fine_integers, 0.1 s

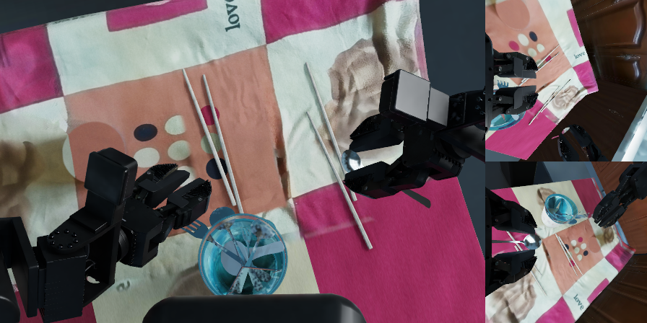R 279 -197 216, 12 56 -82, 89 -43 -16, 33. L 311 25 221, 38 -61 -70, -67 -70 24, 15. Camera 151 -6 1143, 18 -5 -98, -26 -97 0
27932,-19742,21566,-22618,-13471,-5655,3275,31057,2515,22071,23793,-8152,8292,1490

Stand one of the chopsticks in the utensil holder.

25477,-15584,25385,-21488,-12050,-7770,1057,36431,1615,20164,25466,-6187,7932,1376
